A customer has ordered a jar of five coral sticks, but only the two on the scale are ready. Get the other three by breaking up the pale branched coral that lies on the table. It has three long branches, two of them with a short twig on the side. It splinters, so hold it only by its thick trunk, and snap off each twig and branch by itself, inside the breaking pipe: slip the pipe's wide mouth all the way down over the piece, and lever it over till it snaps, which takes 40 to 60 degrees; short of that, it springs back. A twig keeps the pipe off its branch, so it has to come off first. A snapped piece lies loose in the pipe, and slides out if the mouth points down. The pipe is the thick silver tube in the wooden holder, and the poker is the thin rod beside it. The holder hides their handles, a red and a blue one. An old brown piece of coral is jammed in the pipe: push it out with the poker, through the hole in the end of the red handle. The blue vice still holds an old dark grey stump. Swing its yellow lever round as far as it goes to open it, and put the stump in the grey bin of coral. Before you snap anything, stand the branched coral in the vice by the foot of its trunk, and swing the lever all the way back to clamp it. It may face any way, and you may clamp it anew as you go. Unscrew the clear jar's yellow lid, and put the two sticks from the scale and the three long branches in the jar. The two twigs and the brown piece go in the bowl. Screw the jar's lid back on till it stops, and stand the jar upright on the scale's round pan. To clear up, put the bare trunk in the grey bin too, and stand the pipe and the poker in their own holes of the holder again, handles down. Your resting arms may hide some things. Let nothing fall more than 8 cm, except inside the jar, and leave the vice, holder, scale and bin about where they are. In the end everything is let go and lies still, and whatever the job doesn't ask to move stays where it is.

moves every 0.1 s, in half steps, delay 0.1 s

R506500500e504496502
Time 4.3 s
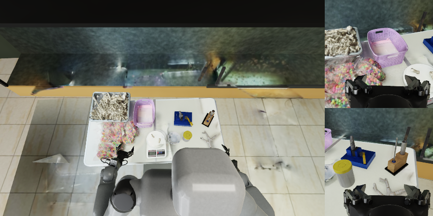C565 R598820318481559579597499525090e629720186 L431816321522557579596501472090e421740181

R526502504498502496500e515488511
R554502508495504492500e532474526
R575500515493504487500e547460543
R590496526491504485500e558450560
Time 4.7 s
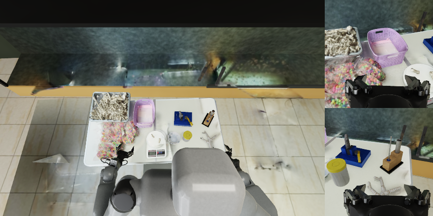C565 R604820319485561578598497522090e633716189 L431816321522557579596501472090e421740181

R600494539491504483500e565444579
R600486557491504479500e570438599
R589482574493502480500e566438617
R566476595493500482500e559442636
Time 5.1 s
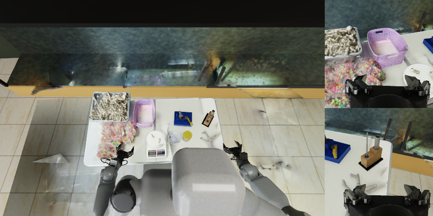C565 R623819325495566575598489517090e644707202 L431816321522557579596501472090e421740181

R541480609493502485500e550448652
R506482623495500488500e535460669
R468494626495498492500e518474676
R429506626494496496500e502490681
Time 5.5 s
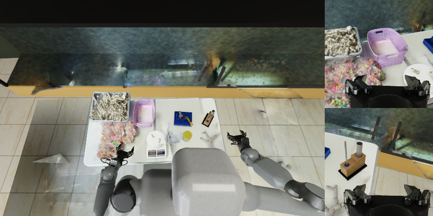C565 R634815346505570572597480513090e654697230 L431816321522557579596501472090e421740181

R390522615492496501500e482508679
R361532603490498505500e466522674
R332540585489496509500e451536663
R312550558487496511500e438548648
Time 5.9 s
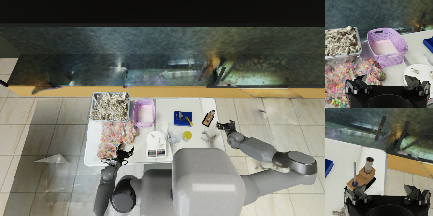C565 R614819370506574567598482511090e650698267 L431816321522557579596501472090e421740181

R305556531483498513500e429556630
R303556511483498515500e426558611
R316550494483496515500e426556591
R335544481483496513500e431552572
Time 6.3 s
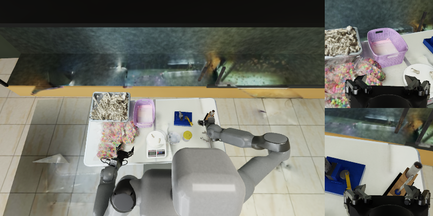C565 R579829375500582558599492512090e637708291 L431816321522557579596501472090e421740181

R363532477485498511500e440544554
R395524477489500509500e453534537
R437514486494500504500e470522522
R472506494e487510509
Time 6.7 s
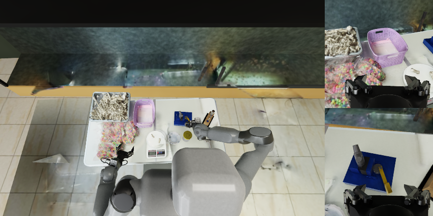C565 R555835371494587550599500512090e627715301 L431816321522557579596501472090e421740181

R492500499
hold
hold
hold
R500506502500500500481 L525504512492504503500
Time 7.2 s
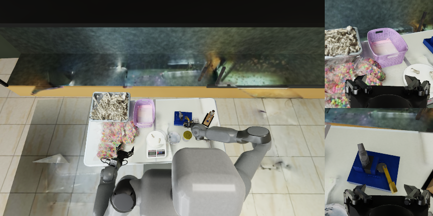C565 R553835370494587549599500513090e626717302 L431816321522557579596501472090e421741182

R500512502500500500481 L552508526483508509500
R498520500500500500460 L593498550479516513500
R498524500500498500467 L614500562475522516500
R498530500500498500460 L623496574481524515500
